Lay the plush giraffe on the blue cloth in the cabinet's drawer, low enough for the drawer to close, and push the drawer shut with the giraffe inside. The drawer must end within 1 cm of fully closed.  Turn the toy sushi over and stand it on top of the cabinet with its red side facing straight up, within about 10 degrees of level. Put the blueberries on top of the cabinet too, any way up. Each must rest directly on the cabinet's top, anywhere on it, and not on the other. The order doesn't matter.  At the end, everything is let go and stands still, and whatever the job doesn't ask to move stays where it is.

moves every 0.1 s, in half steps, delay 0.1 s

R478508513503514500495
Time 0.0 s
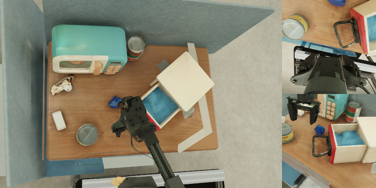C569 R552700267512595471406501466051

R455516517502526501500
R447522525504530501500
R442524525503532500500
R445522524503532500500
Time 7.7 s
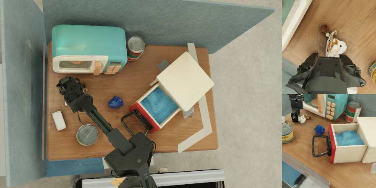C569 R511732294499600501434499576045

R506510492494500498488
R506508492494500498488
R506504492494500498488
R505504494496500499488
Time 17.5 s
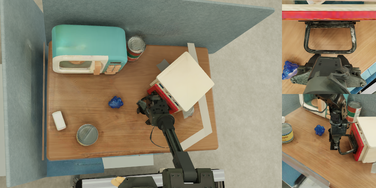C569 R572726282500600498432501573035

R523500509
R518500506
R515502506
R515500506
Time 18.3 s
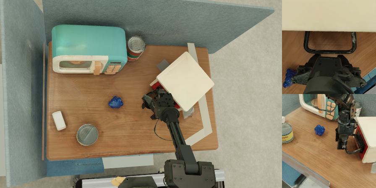C569 R576726286500600497432503573035

R511500498
R511500498
R511500498
R511500498
R511500498
R511500498
R511500498
R510500500
R510500500
R511500498
R511500498
R511500498
R487478488499502502515
R461458479500500503515
R444454492500494503508
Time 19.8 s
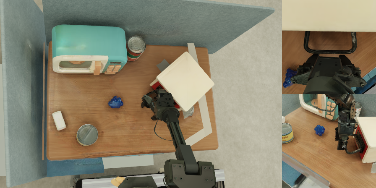C569 R575725287500600498432502573045

R436454510500490503500
R436464513499488502500
R435484514499490502500
R438504507496492502500
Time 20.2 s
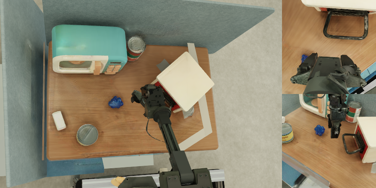C569 R563717290501600502428499569050

R444512502492492501500
R455514497490494500500
R472510494492496501500
R479510495493496502500
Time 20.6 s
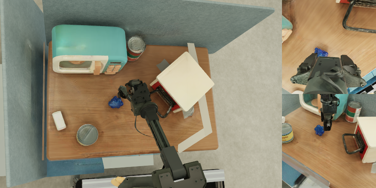C569 R555718291501600501425500567050

R480510497
R480512497
R481510496494498501500
R482508497
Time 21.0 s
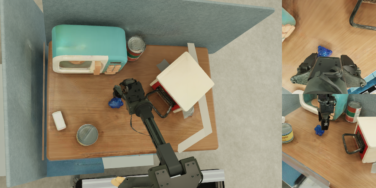C569 R552719292501600500424500565050

R485508497496498502500
R485510497
R486508495
R492506494
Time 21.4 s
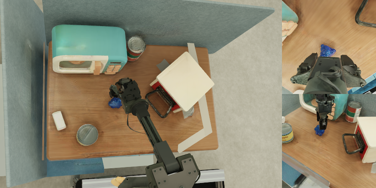C569 R549720292501600500423501564050

R496502495
R498502493
R498502493
R498502493
R498502493
R498502493
R499504492
R498502493
R499502494
R499502494
R499502494
R499502494
R500518490496500499500
R499534484
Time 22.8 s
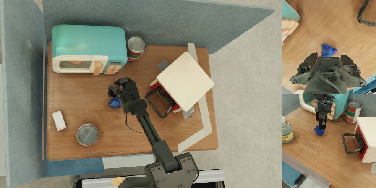C569 R549721293501600500423501564050

R499536484494498498500
R500526483493498500500
R501524488
R503522490
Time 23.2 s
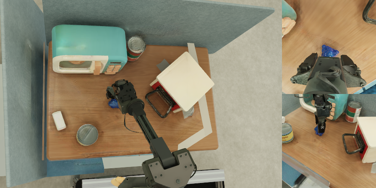C569 R548726292501600500423500564050

R503520490
R503520492
R503520492497498498500
R503518490
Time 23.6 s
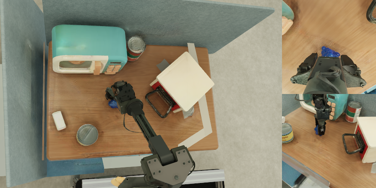C569 R548729292500600500423500564050

R501512491496500499494
R501510491496500499494
R500508493496500499488
R501506491496500499488
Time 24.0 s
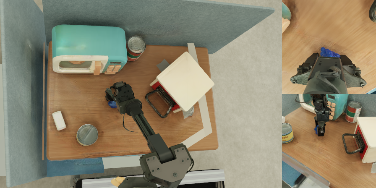C569 R548731292500600499423501564043

R500504493497500500488
R500504493497500500494
R500504493497500500494
R500504493496500499494
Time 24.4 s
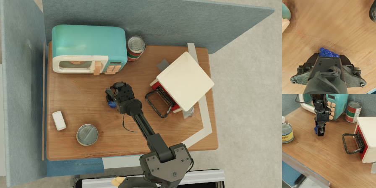C569 R548731292500600499423501564040

R501504491496500499504
R501504491
R500504493
R500502493
R501504491
R500504493
R500504493
R507466500499502502500
R515428511502504504500
R528408516
R539396521
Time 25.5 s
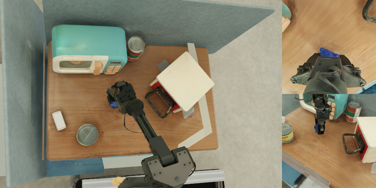C569 R549725292501600498423502564040

R552400523
R558406525
R566436526499502502500
R570466526496502502500
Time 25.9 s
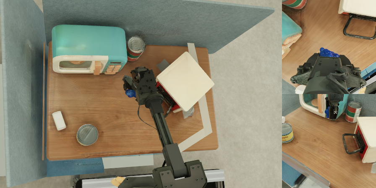C569 R560705298502600500423501563040

R563482522493504502500
R564490524496504502500
R566498526
R568498525
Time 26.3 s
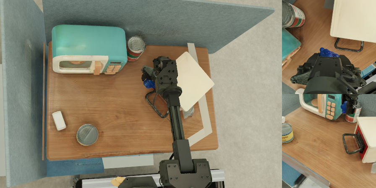C569 R571700304502600500423501564040

R570502524496504502500
R571508525495502504500
R570510524495502504500
R568512522495504504500
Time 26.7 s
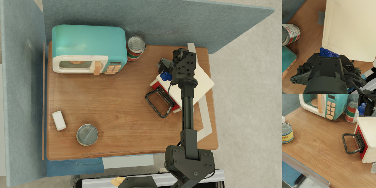C569 R586700311502600500423502564040

R562512520
R551514515
R542512511
R524508505
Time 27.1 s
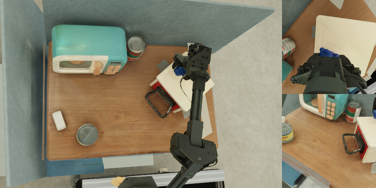C569 R595702315502600499424502565040

R519512501
R519514501
R516514502
R516514499
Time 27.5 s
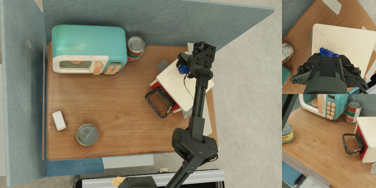C569 R599703317502600499424502565040

R513512499
R513510499
R513512499
R508508496
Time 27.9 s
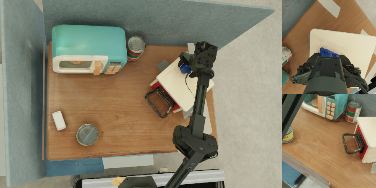C569 R601705318502600499424502565040

R505504494498498503514
R505508494498498503511
R505506494498500503507
R503504492
